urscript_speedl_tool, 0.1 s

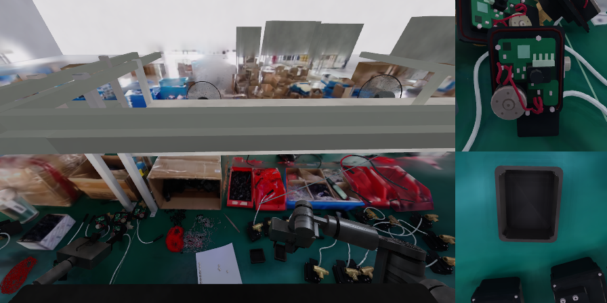R 245 733 271, 0 100 -3, -97 0 22, 73. L -549 755 321, 15 52 84, 98 0 -18, 74. Base. Camera 837, 0 62 78, 100 0 0

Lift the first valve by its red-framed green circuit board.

speedl(in_tool([0.021, 0.000, -0.024, -0.12, 0.13, -0.08]), a=5) # right
rq_move(19) # right
speedl(in_tool([-0.006, 0.003, 0.046, 0.13, 0.04, 0.02]), a=5) # left
rq_move(25) # left
set_base([0.000, 0.000, 0.00])
